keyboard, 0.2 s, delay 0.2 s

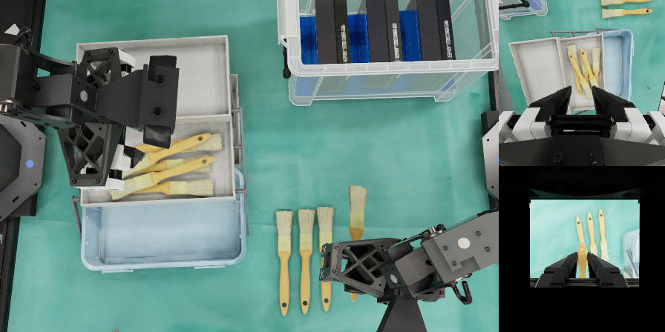R 131 673 -34, -25 95 -17, -96 -22 19, 13. L -149 559 143, 30 96 0, -4 1 -100, 35. Camera 799, -2 98 18, 100 2 0

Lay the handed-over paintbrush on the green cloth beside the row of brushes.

R> d1 f17 s6 i2 q1 l3 x13 L> a8 f6 s1 q1 j3
